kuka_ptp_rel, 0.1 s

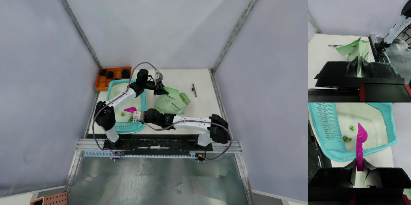R joints 73 86 59 -4 12 -28, 180 93 180, 45 73 -51, 85 -18 50, 20. L joints -33 100 81 2 63 8, 304 -69 282, -11 -98 -14, -99 9 14, 10. Camera -162 -7 970, 49 3 -87, 2 -100 -3

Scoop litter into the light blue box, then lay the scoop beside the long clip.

R: PTP_REL {A1 -0.03, A2 0.02, A3 -0.16, A4 0.12, A5 -0.07, A6 0.11}
R: GRIP(0.0)
L: GRIP(0.4)
